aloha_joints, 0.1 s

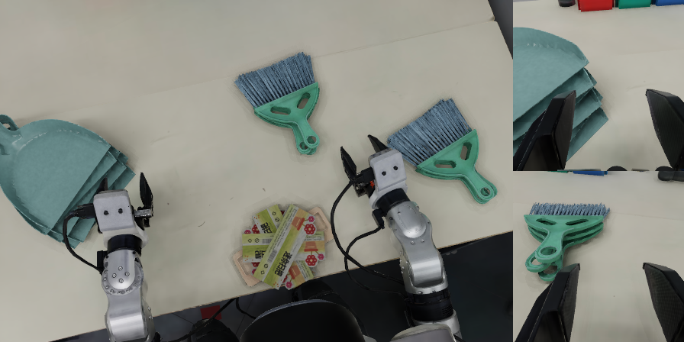R joints 2 -19 -9 -27 15 32 12, 328 -197 62, 95 17 -26, 18 -98 3, 49. L joints -11 17 12 -37 -17 59 -4, 346 193 104, 95 -9 -30, -11 -99 -3, 53. Camera 88 38 937, 26 -6 -96, -23 -97 0
[-0.200, 0.296, 0.204, -0.653, -0.296, 1.028, -0.074, 0.64, 0.029, -0.326, -0.153, -0.465, 0.264, 0.552, 0.206, 0.59]

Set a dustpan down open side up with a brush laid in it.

[-0.407, 0.247, 0.242, -0.642, -0.293, 1.299, 0.081, 0.52, -0.148, -0.360, -0.147, -0.534, 0.327, 0.938, 0.134, 0.57]
